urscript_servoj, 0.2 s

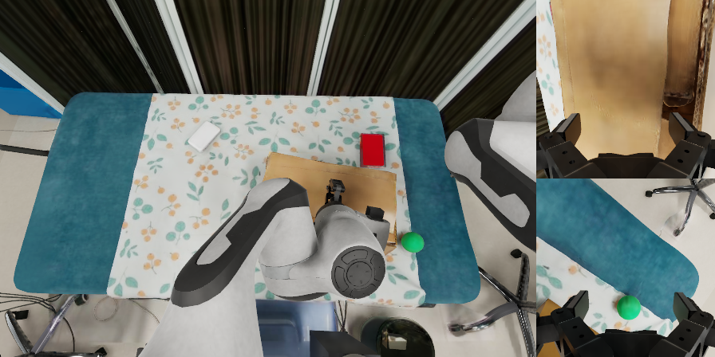R joints -9 3 -12 -122 -17 121 -4, 476 -491 241, -15 -22 -96, -78 -57 26, 85. L joints 58 -9 -103 -138 30 161 -21, 421 -149 212, 50 -8 -87, -86 12 -50, 85. Camera 244 -14 848, 36 2 -93, 4 -100 0
servoj([-0.1615, 0.0559, -0.2093, -2.1356, -0.2986, 2.1062, -0.0676]) # right
rq_move(0) # right
servoj([1.0045, -0.1578, -1.7956, -2.4011, 0.5288, 2.8093, -0.3655]) # left
rq_move(0) # left

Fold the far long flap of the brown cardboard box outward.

servoj([1.1581, -0.2428, -1.9486, -2.3888, 0.3934, 2.8720, -0.2763]) # left
